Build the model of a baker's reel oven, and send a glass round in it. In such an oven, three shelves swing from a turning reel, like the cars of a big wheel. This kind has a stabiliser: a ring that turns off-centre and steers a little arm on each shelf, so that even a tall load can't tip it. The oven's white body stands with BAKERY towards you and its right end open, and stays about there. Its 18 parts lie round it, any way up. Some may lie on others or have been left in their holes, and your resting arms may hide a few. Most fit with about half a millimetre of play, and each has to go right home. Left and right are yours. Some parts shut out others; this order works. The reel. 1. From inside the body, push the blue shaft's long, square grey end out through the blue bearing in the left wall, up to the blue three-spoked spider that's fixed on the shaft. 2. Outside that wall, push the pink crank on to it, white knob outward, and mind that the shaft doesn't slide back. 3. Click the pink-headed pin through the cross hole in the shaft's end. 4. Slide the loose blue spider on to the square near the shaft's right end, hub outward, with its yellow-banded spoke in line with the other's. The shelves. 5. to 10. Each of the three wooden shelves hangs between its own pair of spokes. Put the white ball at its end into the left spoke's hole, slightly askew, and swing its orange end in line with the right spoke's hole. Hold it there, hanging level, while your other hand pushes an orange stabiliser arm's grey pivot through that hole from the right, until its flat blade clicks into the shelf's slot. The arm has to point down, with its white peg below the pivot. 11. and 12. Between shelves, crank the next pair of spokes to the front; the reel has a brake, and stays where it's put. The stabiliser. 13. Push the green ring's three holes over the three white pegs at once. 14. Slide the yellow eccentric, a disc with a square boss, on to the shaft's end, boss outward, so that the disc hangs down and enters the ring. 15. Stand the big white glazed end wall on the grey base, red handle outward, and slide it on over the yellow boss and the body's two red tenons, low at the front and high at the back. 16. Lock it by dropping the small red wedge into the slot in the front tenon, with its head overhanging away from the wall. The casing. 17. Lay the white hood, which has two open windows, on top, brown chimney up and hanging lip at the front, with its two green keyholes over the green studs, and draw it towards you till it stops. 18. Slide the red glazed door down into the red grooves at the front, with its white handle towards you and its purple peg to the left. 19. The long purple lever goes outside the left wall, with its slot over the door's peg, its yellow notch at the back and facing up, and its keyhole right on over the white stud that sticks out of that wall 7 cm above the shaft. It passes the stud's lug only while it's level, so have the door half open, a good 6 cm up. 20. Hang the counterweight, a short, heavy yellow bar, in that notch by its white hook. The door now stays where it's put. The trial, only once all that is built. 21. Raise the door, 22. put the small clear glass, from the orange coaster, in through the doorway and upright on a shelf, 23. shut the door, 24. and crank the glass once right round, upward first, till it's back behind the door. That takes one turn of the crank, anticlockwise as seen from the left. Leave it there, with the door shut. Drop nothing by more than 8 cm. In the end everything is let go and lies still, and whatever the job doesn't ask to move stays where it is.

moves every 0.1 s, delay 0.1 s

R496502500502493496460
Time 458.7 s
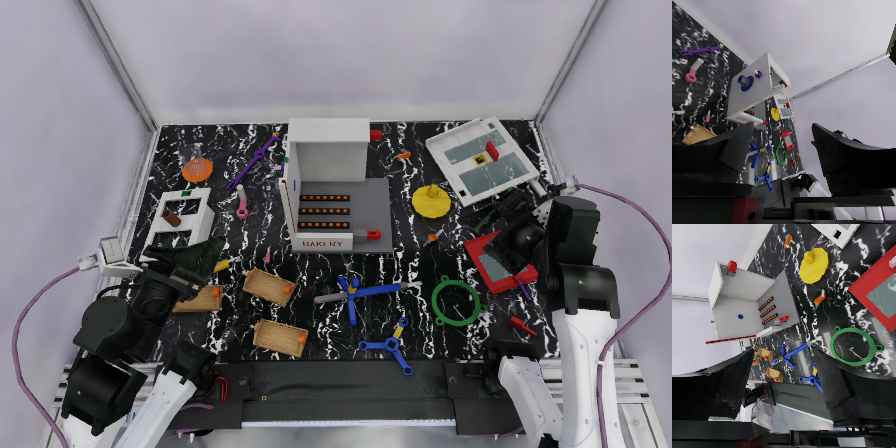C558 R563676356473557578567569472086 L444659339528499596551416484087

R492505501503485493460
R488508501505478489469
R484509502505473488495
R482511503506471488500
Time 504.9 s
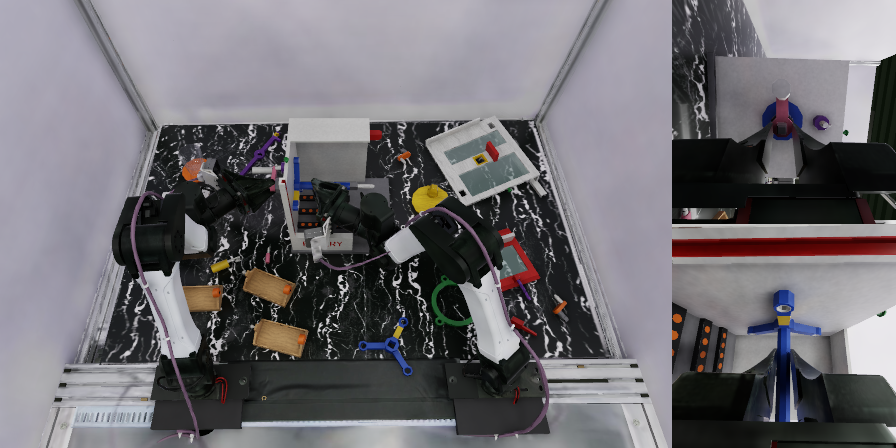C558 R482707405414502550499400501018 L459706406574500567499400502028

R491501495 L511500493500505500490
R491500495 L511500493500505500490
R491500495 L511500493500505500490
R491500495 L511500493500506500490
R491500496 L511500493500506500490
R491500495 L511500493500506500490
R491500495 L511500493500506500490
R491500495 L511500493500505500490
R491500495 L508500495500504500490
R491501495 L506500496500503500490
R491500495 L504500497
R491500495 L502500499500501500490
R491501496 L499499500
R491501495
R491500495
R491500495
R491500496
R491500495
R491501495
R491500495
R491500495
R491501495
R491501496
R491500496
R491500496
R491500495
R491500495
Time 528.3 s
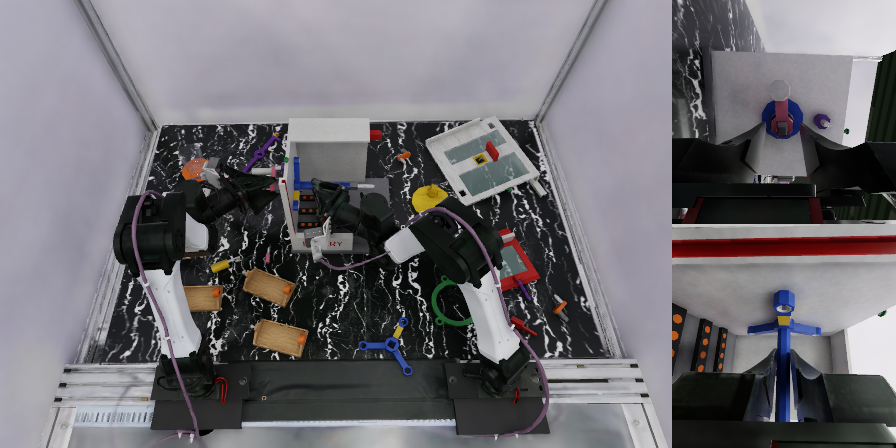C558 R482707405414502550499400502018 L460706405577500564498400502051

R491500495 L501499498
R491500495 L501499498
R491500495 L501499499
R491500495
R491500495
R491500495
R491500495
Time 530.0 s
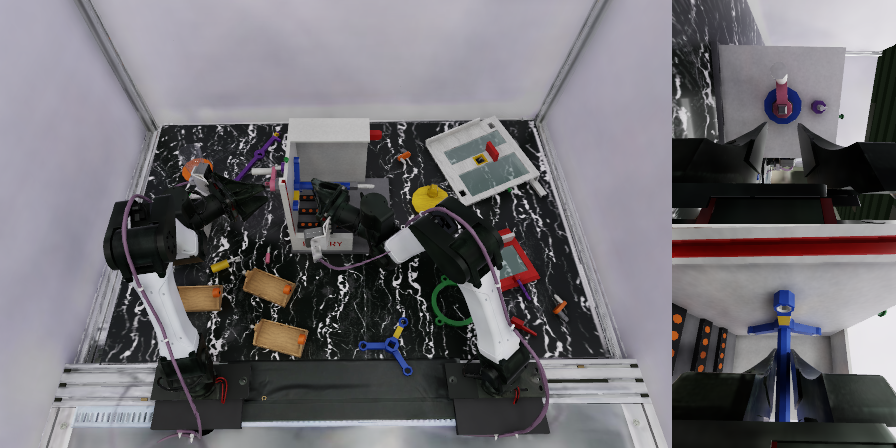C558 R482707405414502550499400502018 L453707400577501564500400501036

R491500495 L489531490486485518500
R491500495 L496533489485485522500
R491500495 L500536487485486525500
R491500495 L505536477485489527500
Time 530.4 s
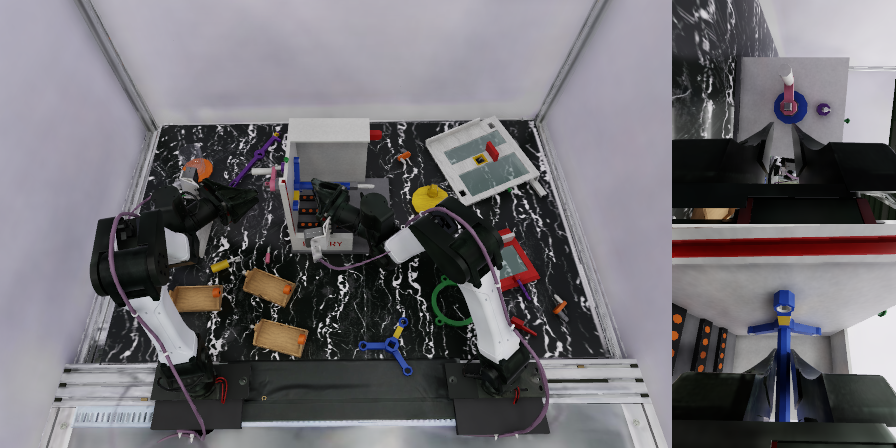C558 R482707405414502550499400502018 L448708399566515574515401506027

R491500495 L507535468486493529500
R491500495 L504535461487495531500
R491500495 L500535458488496532500
R491500495 L496539457488497533500
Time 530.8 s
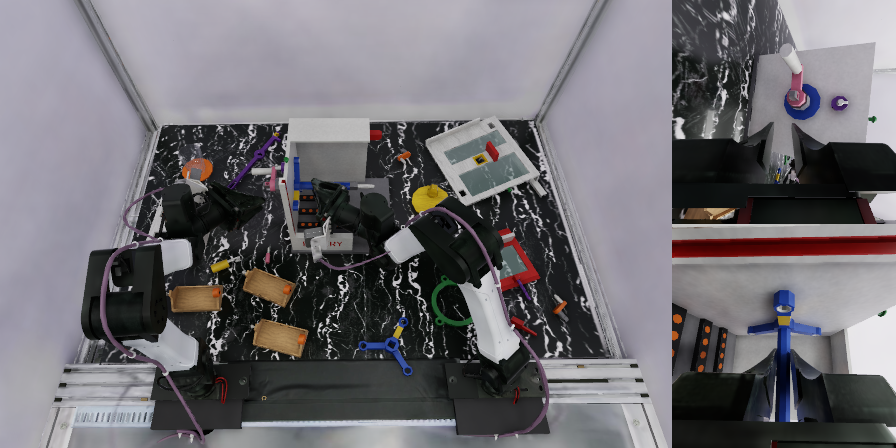C558 R482707405414502550499400502018 L452708393555532577539408511027

R491500495 L493543457487497533500
R491500495 L491544460487498533500
R491500495 L490544463488498533500
R491500495 L489543467489499533500
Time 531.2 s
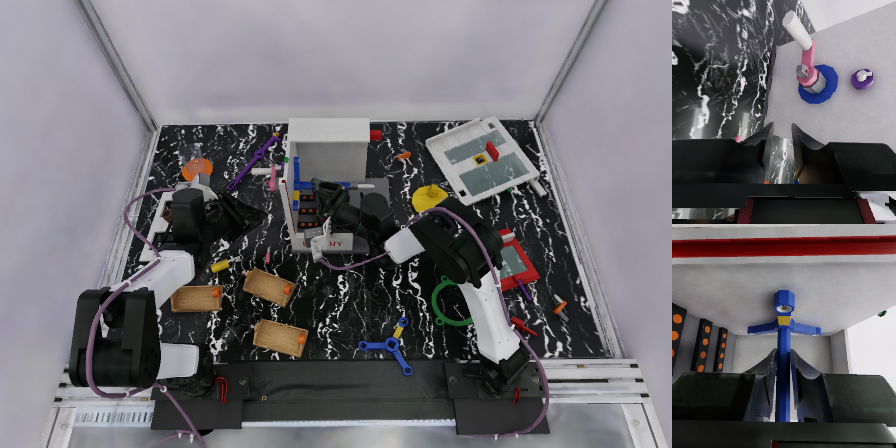C558 R482707405414502550499400502018 L453710385543547577562423513027

R491500495 L488541470490499533500
R491500495 L488539473490500534500
R491500495 L487535475491501534500
R491500495 L487530476492502534500
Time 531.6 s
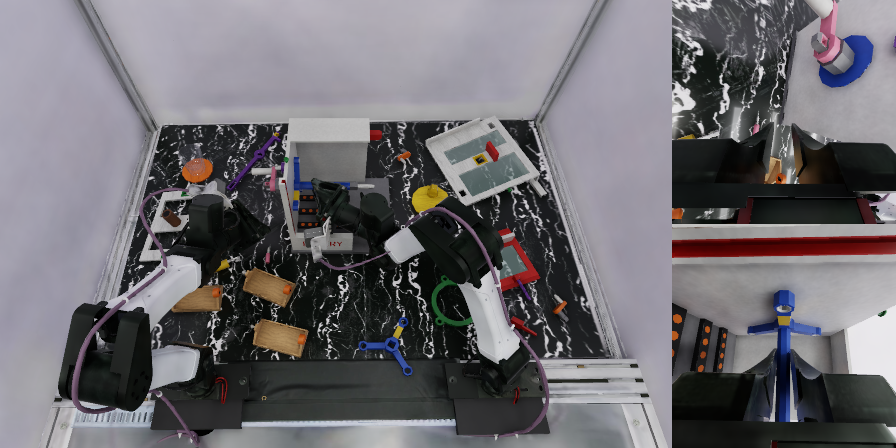C558 R482707405414502550499400502018 L453716379530560574581443513027

R491500495 L486523479494503533500
R491500495 L487515482495504531500
R491501495 L489508484497504530500
R491500495 L491504485498505527500
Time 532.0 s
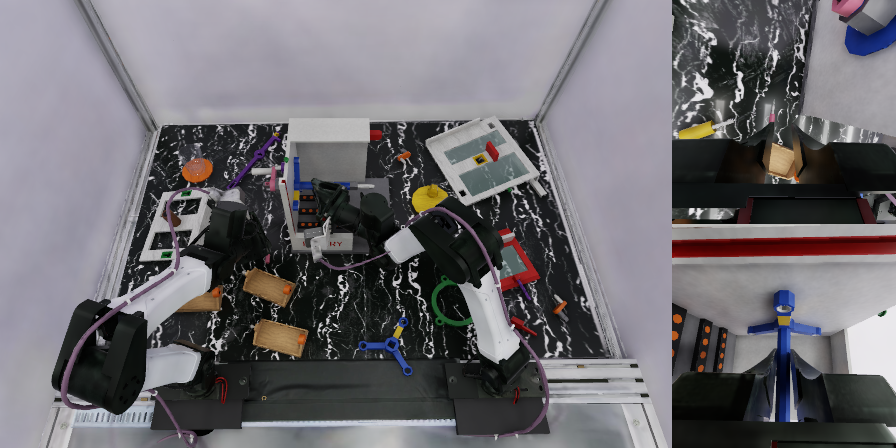C558 R482707405414502550499400502018 L453721374517569570594467510027

R491500495 L492504486498505524500
R491500495 L490504487498504520500
R491500495 L491502489499503518500
R491500495 L493501489499503516500
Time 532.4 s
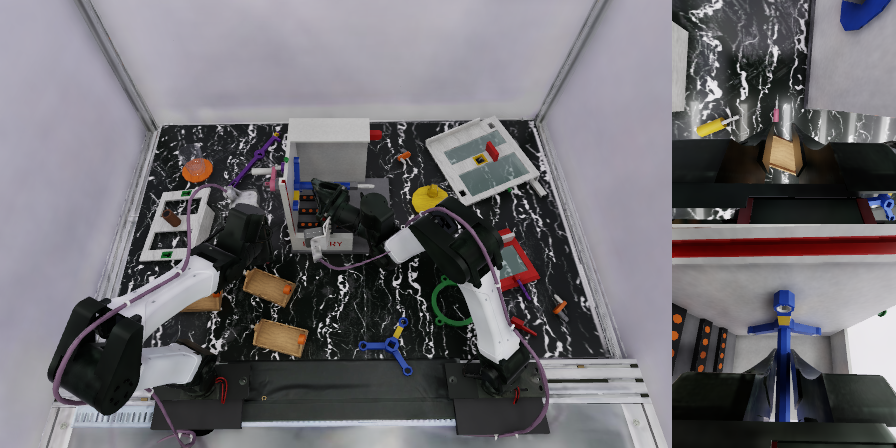C558 R482707405414502550499400502018 L454721371509571570599484503027

R491500495 L496500489499504516500
R491500495 L495500491499503513500
R491500495 L492501493499501511500
R491500495 L490503495498499508500
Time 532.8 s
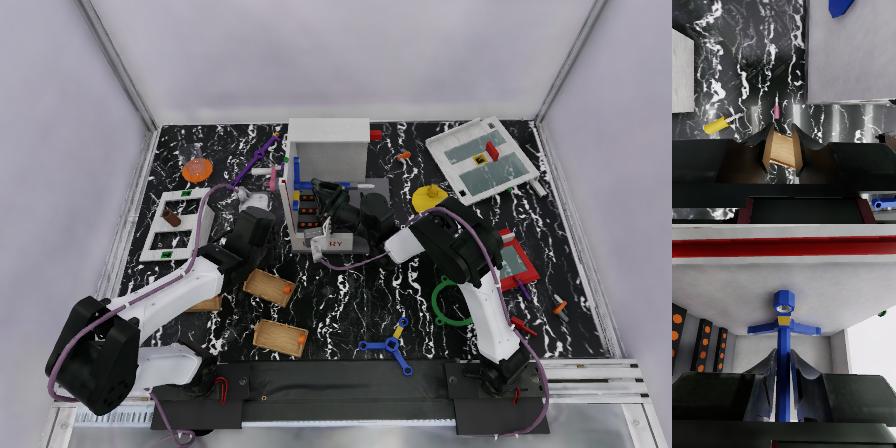C558 R482707405414502550499400502018 L456720369507571570600493497027

R491500495 L490503495498499507500
R491500495 L492503496498499506500
R491500495 L493503496498499506500
R491500495 L494502496499499505500
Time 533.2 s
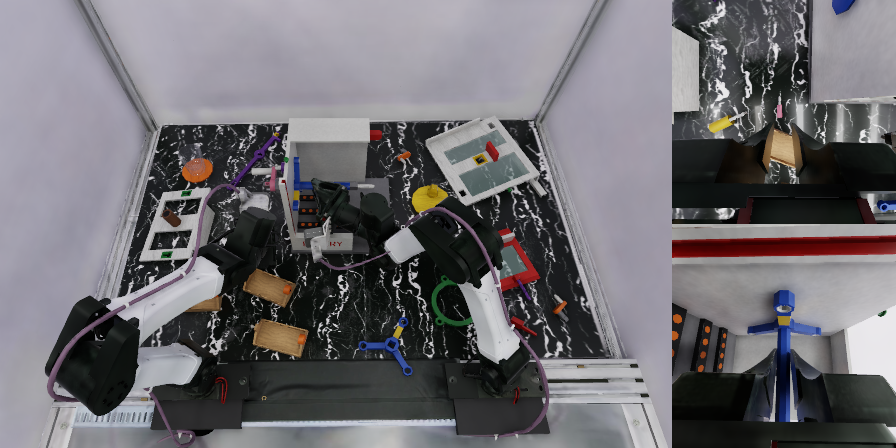C558 R482707405414502550499400502018 L455720369504571570600496498027

R491500495 L496502497499499503500
R491500495 L497502498
R491500495 L498502499
R491500495
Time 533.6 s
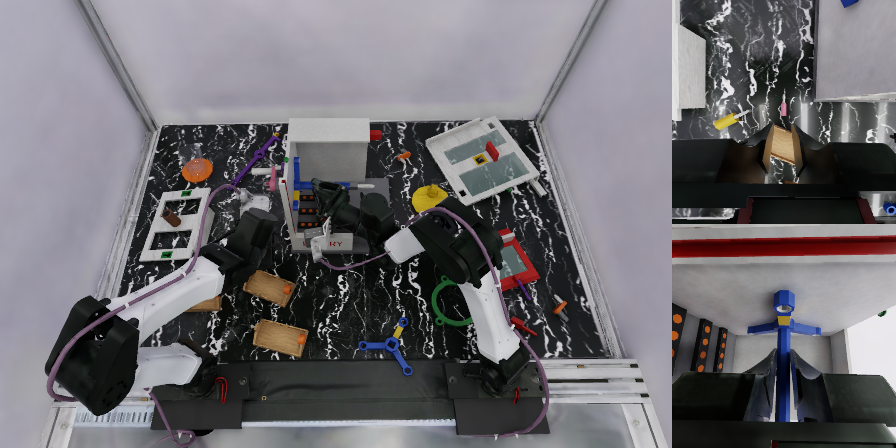C558 R482707405414502550499400502018 L453720368501572569600500498027

R491500495
R491500495
R491500495
R491500495 L504510511504500498509
R491500495 L507518520506500497509
R491501495 L507520522507500497507
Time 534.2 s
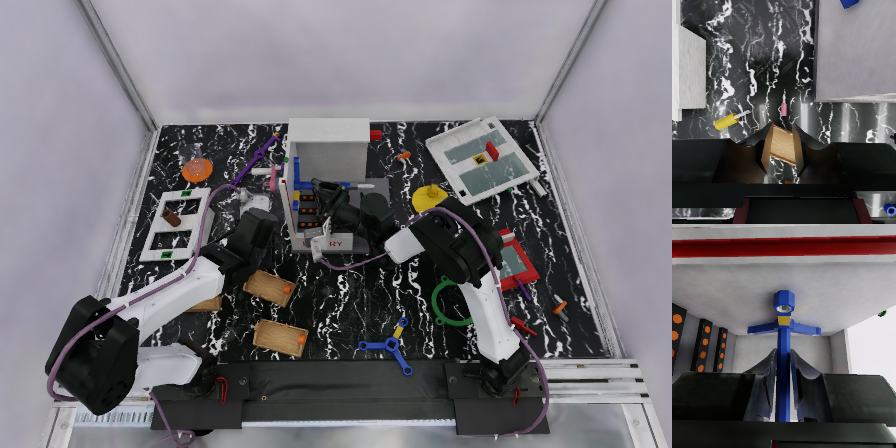C558 R482707405414502550499400502018 L454721369502571570600499498032

R491500495 L503527515504500499500
R491500495 L499523511503500499500
R491500495 L498521509502500499500
R491500495 L497521507
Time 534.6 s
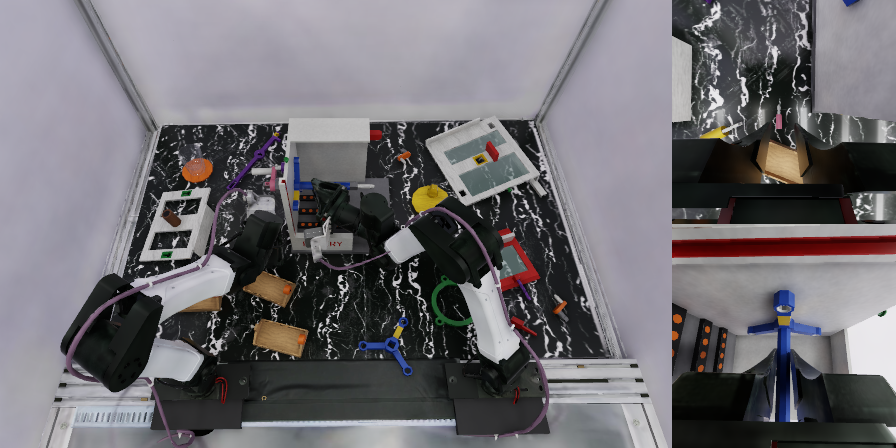C558 R482707405414502550499400502018 L455727373502569572600499498036

R491500495 L498520504499500500500
R491500495 L498515502
R491500495 L498514500
R491500495 L497514499
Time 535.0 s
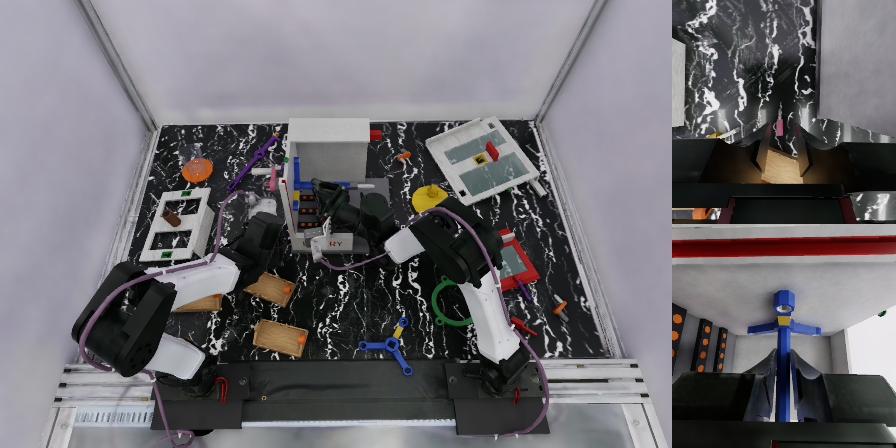C558 R482707405414502550499400502018 L455731375501569572600501498036

R491500495 L497516499498500500500
R491500495 L496519497497500500500
R491500495 L496518497497500500500
R491500495 L496514497
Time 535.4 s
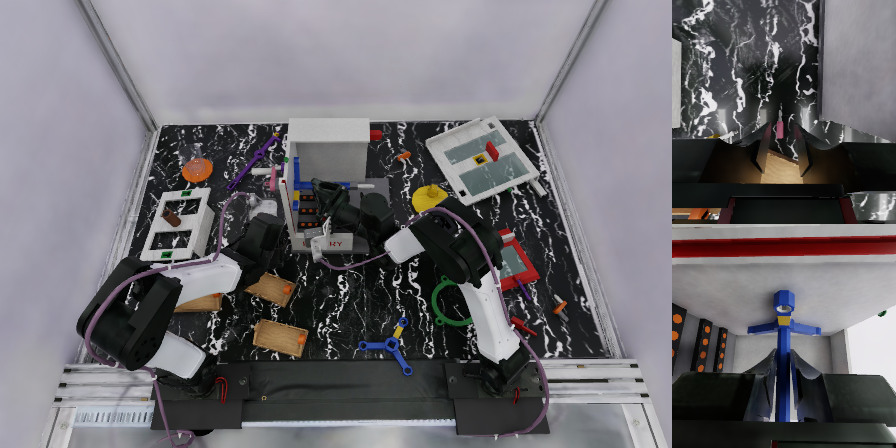C558 R482707405414502550499400502018 L455733375500570572600501498036

R491500495 L497511497
R491500495 L497510497
R491500495 L498510496
R491500495 L497510496
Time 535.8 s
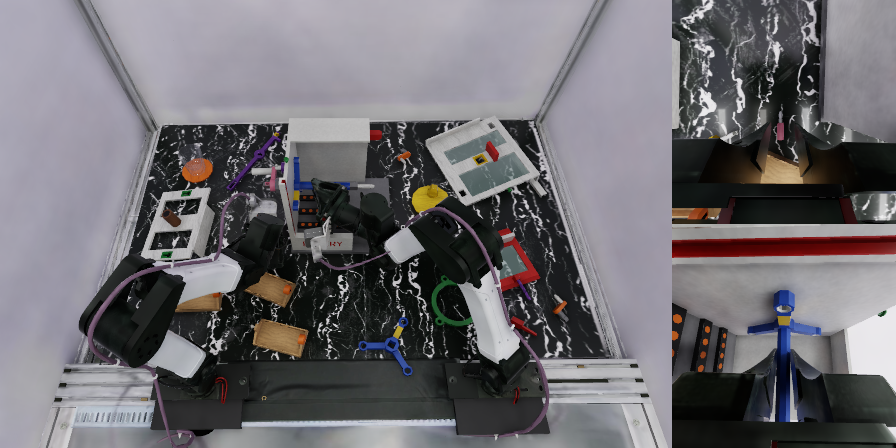C558 R482707405414502550499400502018 L454734376500570572600501499036

R491500495 L497510496
R491500495 L498509496
R491500495 L500505498
R491500495 L502501499
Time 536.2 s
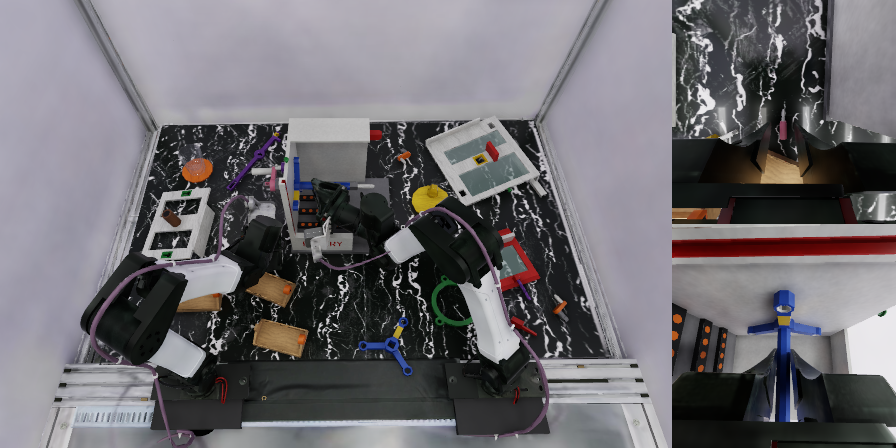C558 R482707405414502550499400502018 L453736375500571571600501499036

R491500495
R491500495
R491500495
R491500495
R491500495 L500500500500500500465
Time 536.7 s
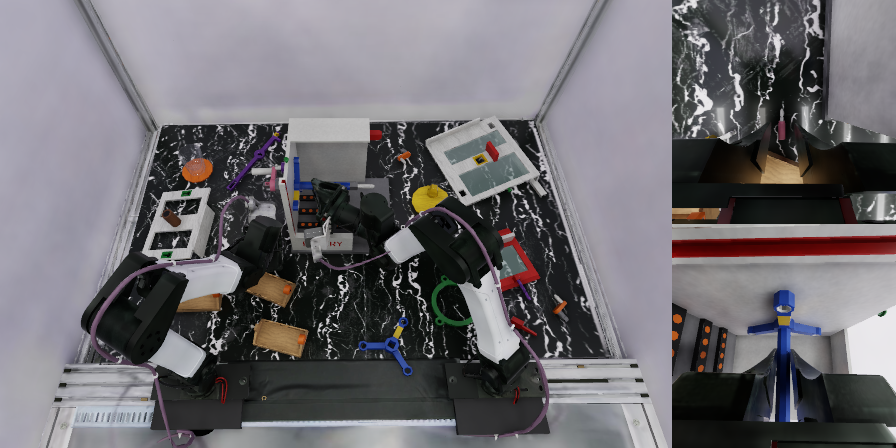C558 R482707405414502550499400502018 L454736375501571571600500498036

R491500495 L500500500500500500465
R491500495 L500500500500500500477
R491500495 L500500500500500500492
R491500495 L500500500500500500492
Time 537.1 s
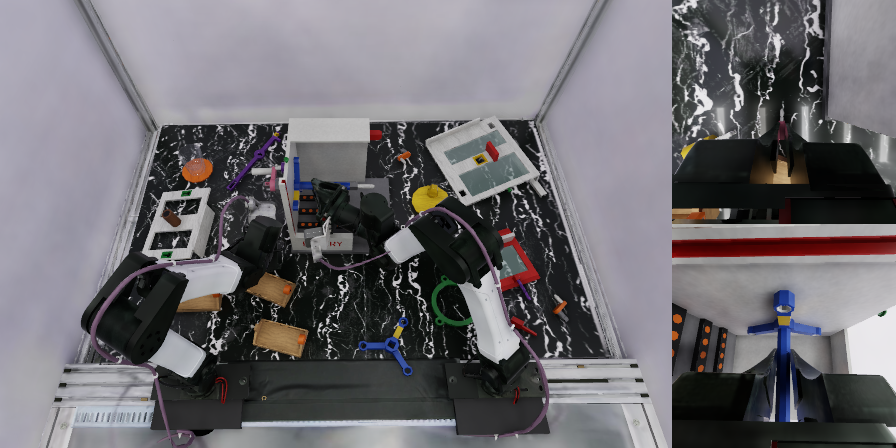C558 R482707405414502550499400502018 L454736375501571571600500498009

R491500495 L500500500500500500492
R491500495
R491500495
R491500495
R491500495
R491500495
R491500495
R491500495
R491500495
R491500495
R491500495
R491500495
R491500495
R491500495
R491500495 L494499488492503502492
R491500495 L488498476484506503492
R491500495 L479492472478503500492
R491500495 L472486472474499497492
R491500495 L469476479476493492492
R491500495 L468470483478490489492
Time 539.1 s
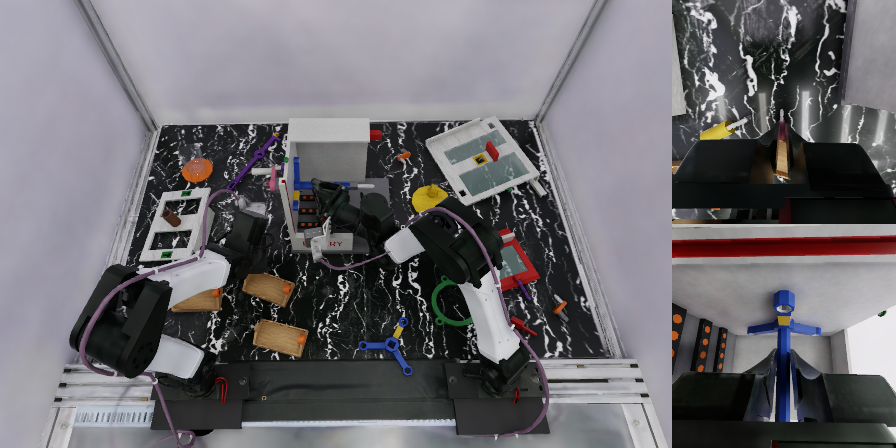C558 R482707405414502550499400502018 L447734370502581558600498499009

R491500495 L469464484481487486492
R491500495 L470459485483485484492
R491500495 L475456486486484483492
R491501495 L480454487488483481492
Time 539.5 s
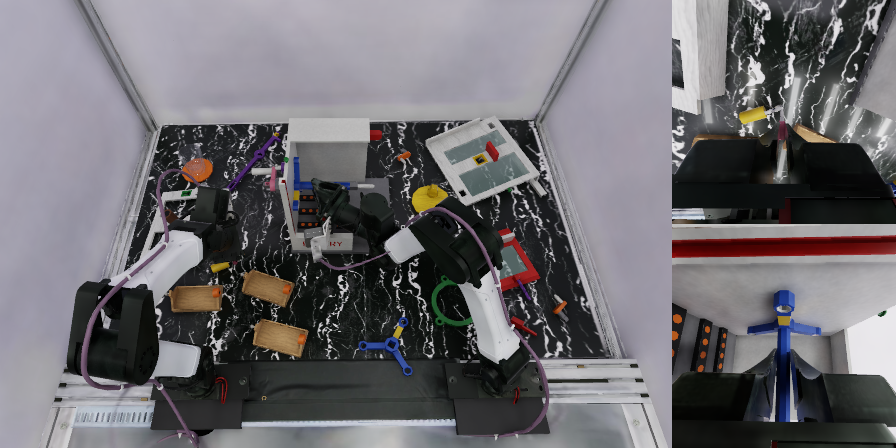C558 R482707405414502550499400502018 L435725369503589546598487518009

R491500495 L489456489489482480492
R491500495 L495457492489481478492
R491500495 L502459495489481477492
R491500495 L506462498488481476492
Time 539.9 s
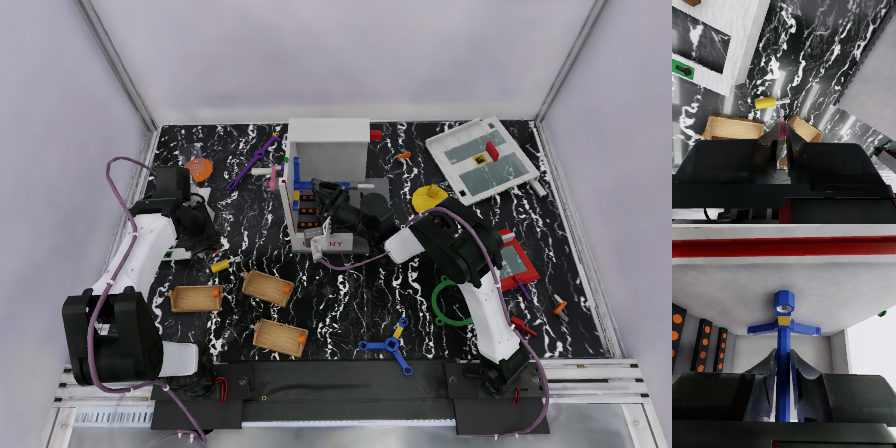C558 R482707405414502550499400502018 L428712369510590542589473537009

R491500495 L511467499487482476492
R491500495 L514469501486482475492
R491500495 L517470504486482475492
R491500495 L519471508485482475492
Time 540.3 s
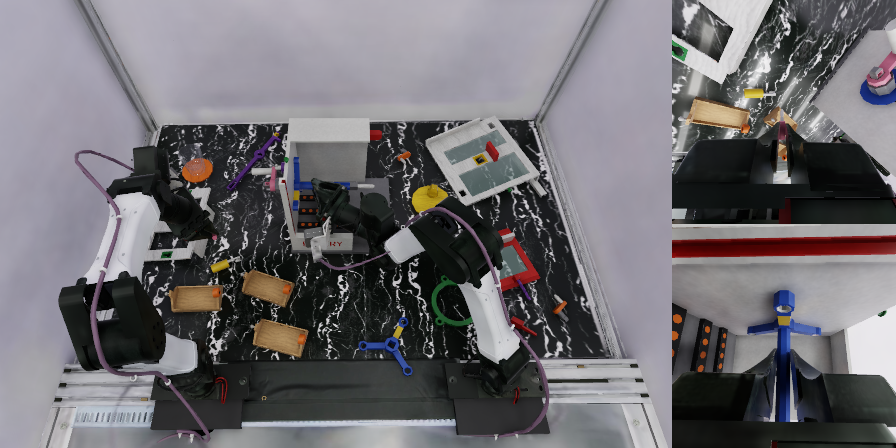C558 R482707405414502550499400502018 L429703372520591537575461554009

R491500495 L521473510484483475492
R491500495 L523474511483483475492
R491500495 L524476512482483476492
R491500495 L525477513481483476492
